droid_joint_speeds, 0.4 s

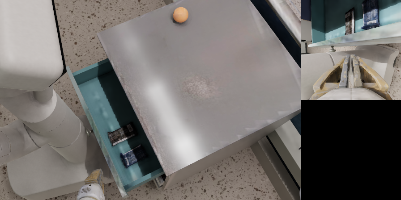R joints -73 18 43 119 41 66 -55, 119 -213 -125, 26 73 -63, 12 -67 -73, 0. Camera 264 -400 1003, 9 34 -94, 97 -25 0

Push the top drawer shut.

[-0.03, 0.16, -0.01, 0.00, 0.04, -0.05, -0.09, 1.00]
